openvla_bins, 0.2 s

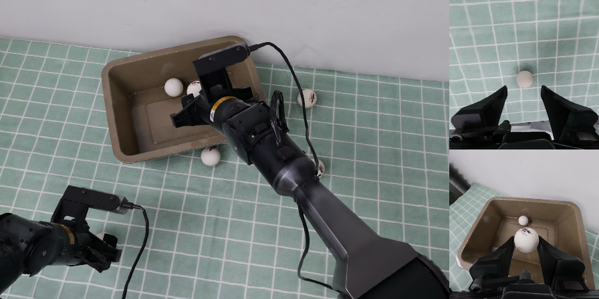R -46 -97 703, -37 -30 88, 89 -38 25, 39. L -230 168 676, 6 26 96, 98 19 -11, 63. Camera 753, -1 -38 -93

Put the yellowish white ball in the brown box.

120 119 148 126 127 127 88 129 132 146 129 129 129 162
